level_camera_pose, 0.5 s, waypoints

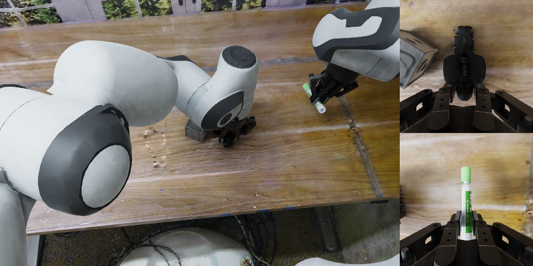R 313 765 543, -21 98 -3, 98 21 6, 16. L 79 861 478, 0 100 0, 99 0 11, 28. Camera 892, 0 87 50, 100 0 0
R578691386479598497598521506016 L520715370500600500599500511028

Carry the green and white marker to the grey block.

R578691386479598497598521506000 L520715370500600500599500512044
